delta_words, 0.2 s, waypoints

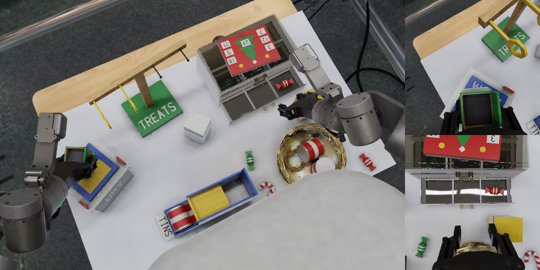R 209 883 324, -25 86 44, 87 0 50, 44. L -260 817 174, 3 84 55, 100 -1 -4, 47. Camera 1012, 0 96 27, 100 0 0

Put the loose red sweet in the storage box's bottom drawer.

R right 27 up 2 near 16 cw 3 close 1 L right 30 up 2 near 16 tipaway 1 cw 5 close 45
